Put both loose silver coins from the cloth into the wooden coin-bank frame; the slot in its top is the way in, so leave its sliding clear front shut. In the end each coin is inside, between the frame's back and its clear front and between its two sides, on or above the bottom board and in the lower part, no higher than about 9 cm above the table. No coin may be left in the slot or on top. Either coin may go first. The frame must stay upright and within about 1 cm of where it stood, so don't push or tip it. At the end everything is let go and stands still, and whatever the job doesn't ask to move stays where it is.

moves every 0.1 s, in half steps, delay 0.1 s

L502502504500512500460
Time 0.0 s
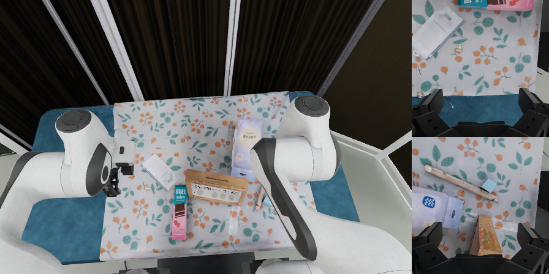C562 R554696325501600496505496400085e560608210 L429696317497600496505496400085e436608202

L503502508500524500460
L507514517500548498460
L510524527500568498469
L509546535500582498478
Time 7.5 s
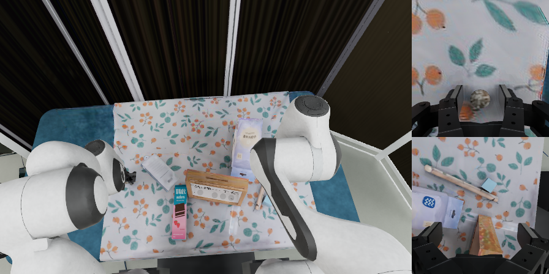C562 R554696325501600496505496400085e560608210 L410768337501600498400501496041e427612278

L502504502
hold
hold
L502498496
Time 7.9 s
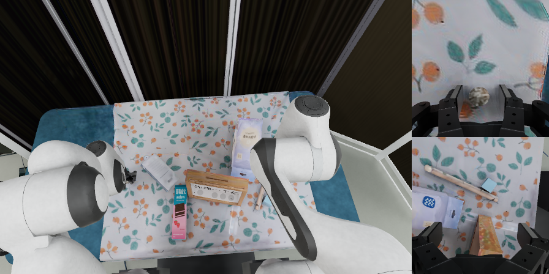C562 R554696325501600496505496400085e560608210 L410768338500600500400500495041e427612278

L502498496
L500498496
L498498496
L498498496
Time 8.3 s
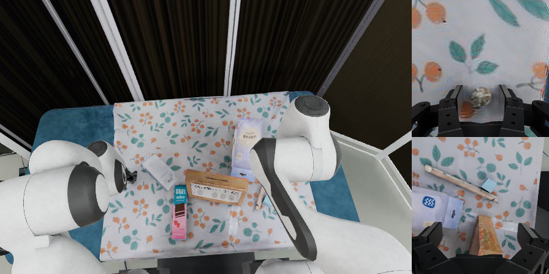C562 R554696325501600496505496400085e560608210 L411769338499600500400499495041e427612279

L496498498
L496496498
L496496498
L498496498500500500460
L498496498500500500460
L498498498500500500462
L494500498500500500472
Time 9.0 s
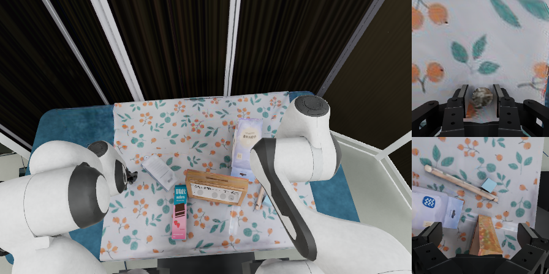C562 R554696325501600496505496400085e560608210 L411768338499600500400499495026e428612278

L494502498500500500478
L500500500500502498478
L502500500500502498478
hold
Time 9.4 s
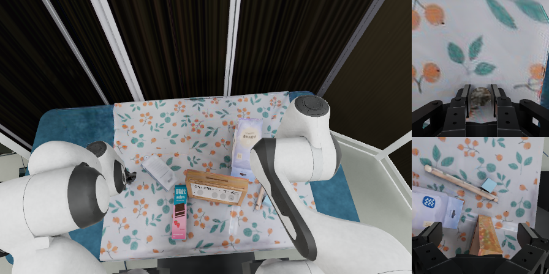C562 R554696325501600496505496400085e560608210 L410768338499600500400499494023e427612278

hold
hold
hold
hold
hold
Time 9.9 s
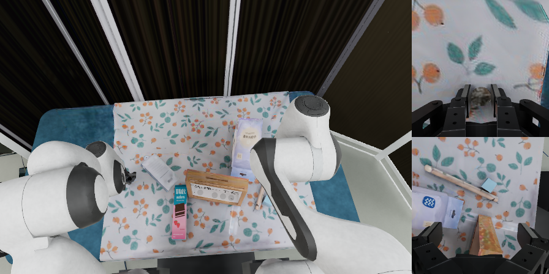C562 R554696325501600496505496400085e560608210 L410768338500600500400500495023e427612278

hold
hold
hold
hold
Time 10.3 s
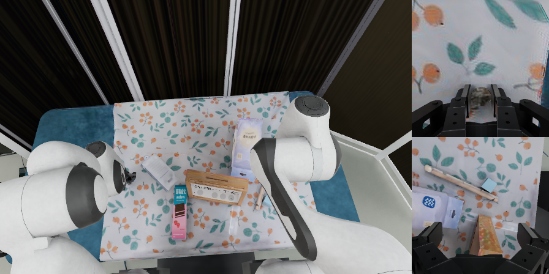C562 R554696325501600496505496400085e560608210 L410768338500600500400500496023e427612278

L508478503498498500490
L512456505496498498490
L537412515486496495490
L560374525479494492490
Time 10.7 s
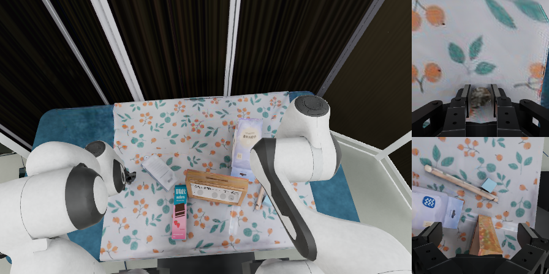C562 R554696325501600496505496400085e560608210 L411767338501600499400501496023e427611276

L585350537471492490490
L599342540465490491490
L612352533461490491490
L618368528456488492490
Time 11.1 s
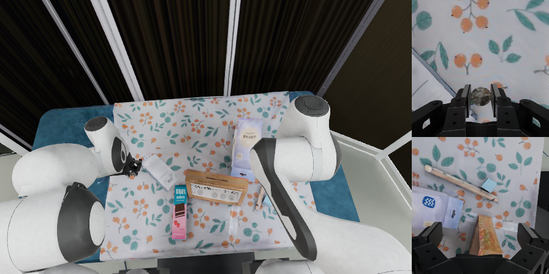C562 R554696325501600496505496400085e560608210 L423748342508599485400507493023e431606266

L627386523454488492490
L631396519452488494490
L635406513448490496490
L638414512446492495490
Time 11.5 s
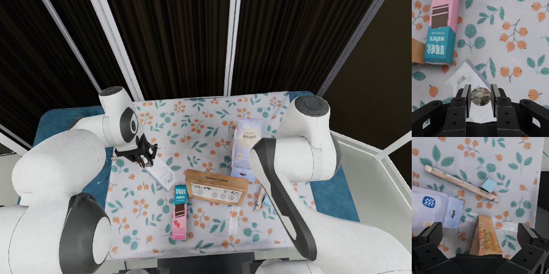C562 R554696325501600496505496400085e560608210 L443729343515593466401512489023e434605264

L640424508444494497490
L640430504442496499490
L641438496440498503490
L643444492437502505490
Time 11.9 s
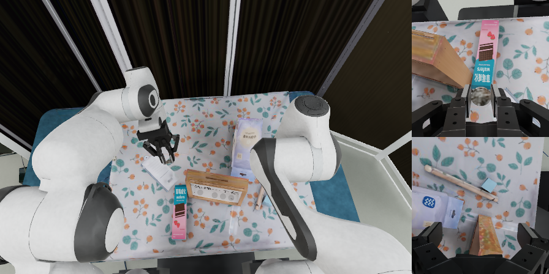C562 R554696325501600496505496400085e560608210 L466716341520580444402514485023e438609272

L638452485437506507490
L634460481437508509490
L620470478437512513490
L610478477437516515490
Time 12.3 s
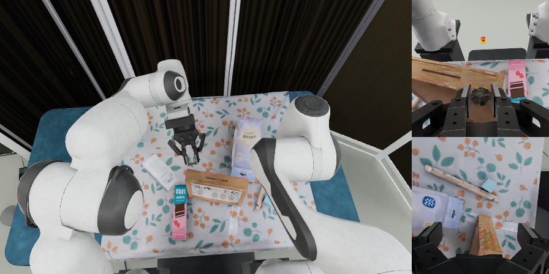C562 R554696325501600496505496400085e560608210 L488707335519560422402512485023e443617284

L594490478439520515490
L582500479440522517490e551632607
L564514483442526517490
L551524486444530517490
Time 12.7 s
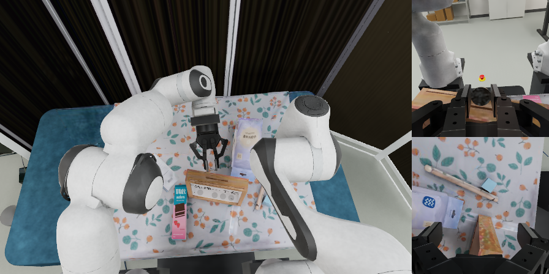C562 R554696325501600496505496400085e560608210 L503704328509535407401508493023e450630297

L533530493450532518490
L520534500456532518490
L510532505466528517490
L501528510474526518490
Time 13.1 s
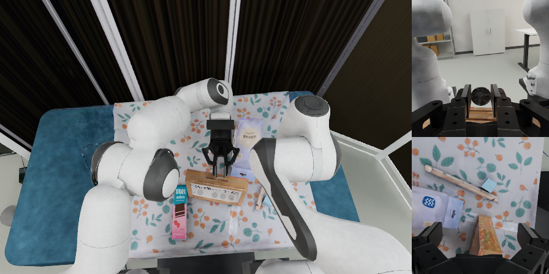C562 R554696325501600496505496400085e560608210 L509707323495511401400506506023e456646306

L495520514483520517490
L491514515491516517490
L489510515497512516490
L489508513499510516490
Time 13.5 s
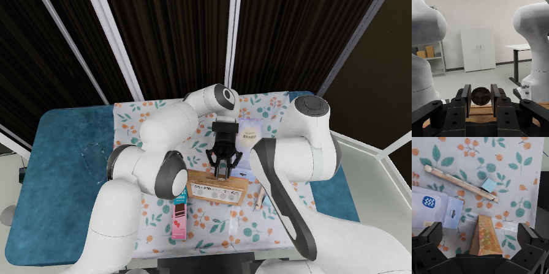C562 R554696325501600496505496400085e560608210 L510709323488501401401507512023e460658310

L489506509501510516490
L491506507501510516490
L492506505503510516490
L492508503503508516490
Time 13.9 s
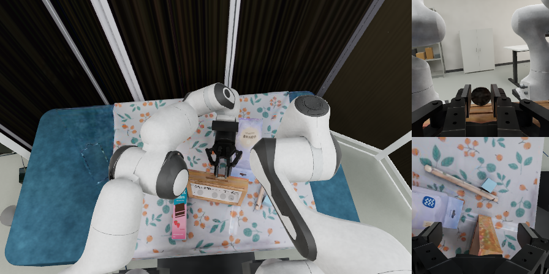C562 R554696325501600496505496400085e560608210 L510709324487500401401507513023e460660311

L492510503503508514490
L492510501501506510490
L494506501501504506490
L496504502
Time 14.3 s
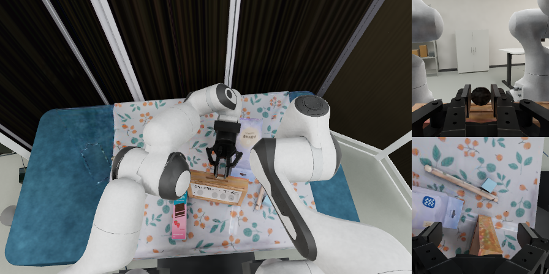C562 R554696325501600496505496400085e560608210 L509710324484499401401501516023e461662311

L496500502
L496498502
hold
hold
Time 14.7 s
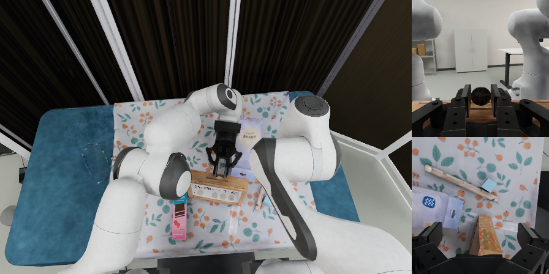C562 R554696325501600496505496400085e560608210 L509711325483500401401500517023e462663311

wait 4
L498500496
L498502496
L498502496
L498502496
L500502496
L500502496
L500502496
L500502496
hold
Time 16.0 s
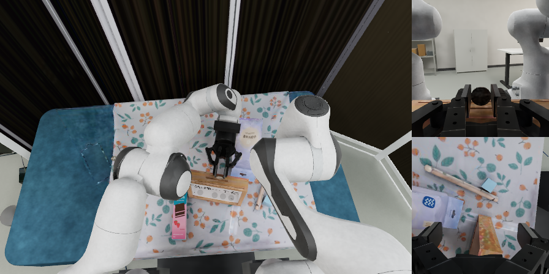C562 R554696325501600496505496400085e560608210 L509711325483500401401500517023e462663311

hold
hold
hold
hold
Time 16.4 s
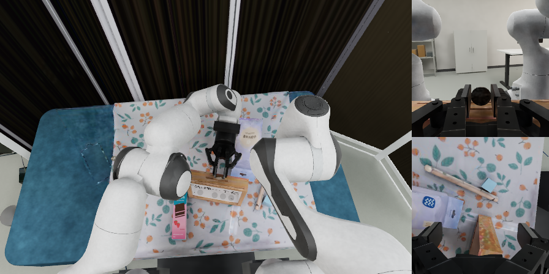C562 R554696325501600496505496400085e560608210 L509711324483499401401500517023e462662311

hold
L502504500
L500504500
hold
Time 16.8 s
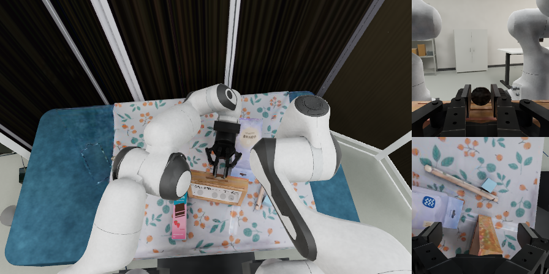C562 R554696325501600496505496400085e560608210 L509711324483500401401500517023e462662311

hold
L500500502
hold
L502500502
hold
L502502502
L502506502
L502506502
L502508502
L502508502
L502508502
L502510502
L502512502
L502512502
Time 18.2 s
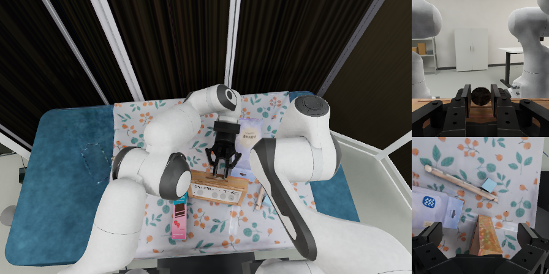C562 R554696325501600496505496400085e560608210 L509712324483501401401500517023e462662311

L502510502
L502510502
L502510502
L502508502
L502508502
L502504502
L502502504
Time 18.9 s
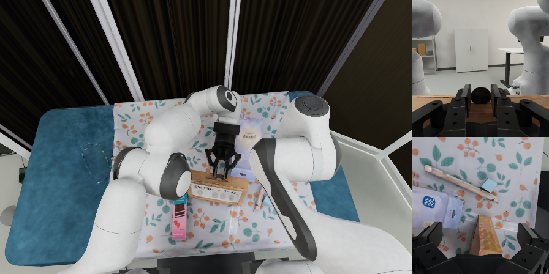C562 R554696325501600496505496400085e560608210 L509713324483500401401500517023e462663311

L502498504
L502498502
hold
hold
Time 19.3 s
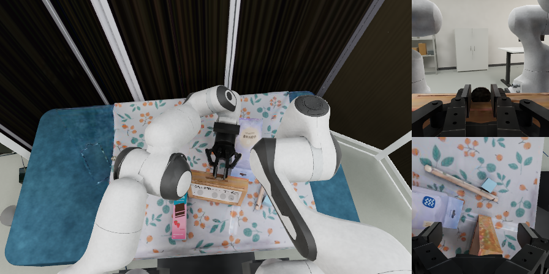C562 R554696325501600496505496400085e560608210 L509713325484500401401500516023e462663311

hold
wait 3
L498496500498502500518
L498496500498502500518
L498496500498502500518
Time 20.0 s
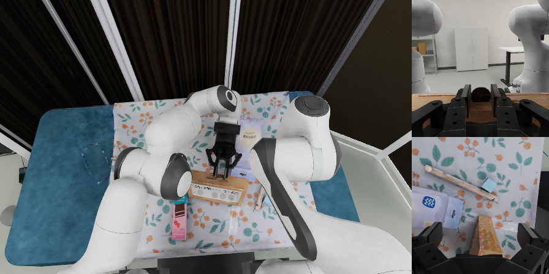C562 R554696325501600496505496400085e560608210 L509713325483500401401500517027e462663311

L498496500498502502510
L498476500
L500454500500500500500
L491442515514488501500
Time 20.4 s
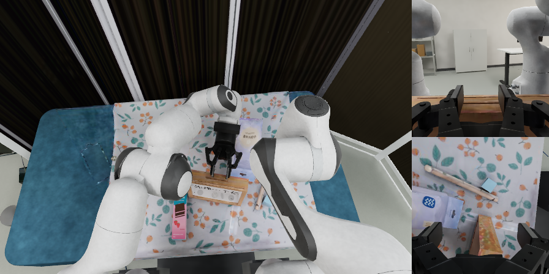C562 R554696325501600496505496400085e560608210 L509712325482499402402500518041e462663311

L483434531528474502500
L466436547540464503500
L451442556548456504500
L433456559550454504500
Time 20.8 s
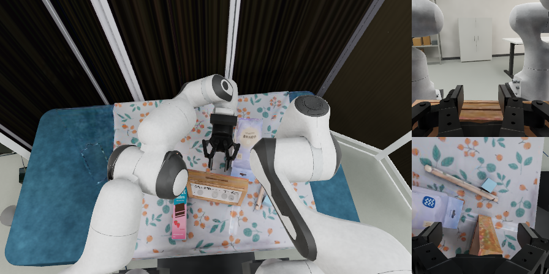C562 R554696325501600496505496400085e560608210 L506706331489511401401500511041e458656310

L421472556550454504500
L407492552550460504500
L395506551552464504500
L381518550554468507500
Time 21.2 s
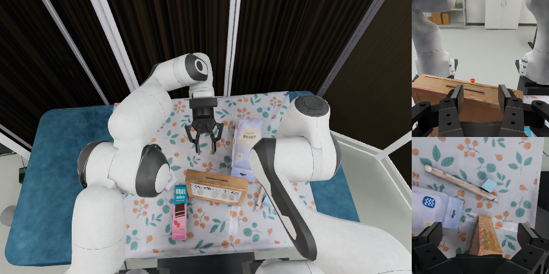C562 R554696325501600496505496400085e560608210 L495701344509536407401498490041e449641306

L371526549556470507500
L360532544556474507500
L352538540555478509500
L349544533553480509500
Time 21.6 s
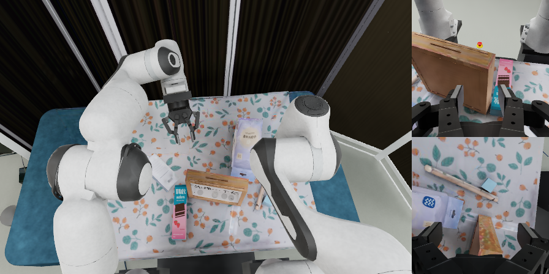C562 R554696325501600496505496400085e560608210 L477705356518559422403499476041e441630299

L347550527553482511500
L348558519551486510500
L347564511551488512500
L349568503549490512500
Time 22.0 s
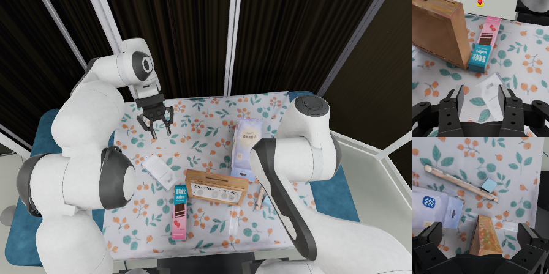C562 R554696325501600496505496400085e560608210 L454713365520578441405501469041e435622291

L350570497547490512500
L352574490547492514500
L353578486547492514500
L355584478545494516500
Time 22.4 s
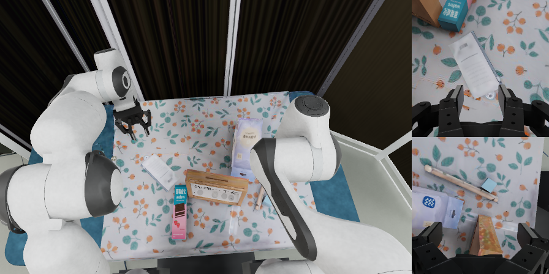C562 R554696325501600496505496400085e560608210 L431724370515591461406502466041e431617285

L360586474545496516500
L366592467543496516500
L371598463543498516500
L389596459537498515500
